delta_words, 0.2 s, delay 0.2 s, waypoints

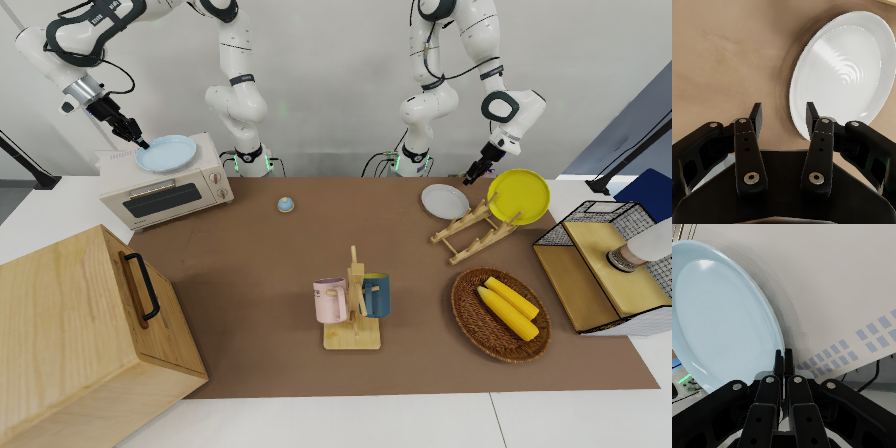R -630 593 749, 48 87 -14, -82 50 28, 4. L 562 736 766, -33 92 -22, -75 -40 -52, 46. Camera 797, 3 81 59, 100 -4 0

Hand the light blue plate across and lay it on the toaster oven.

R left 7 down 6 near 5 tipnear 1 tipleft 1 close 4 L left 3 down 1 near 1 tipnear 1 open 1
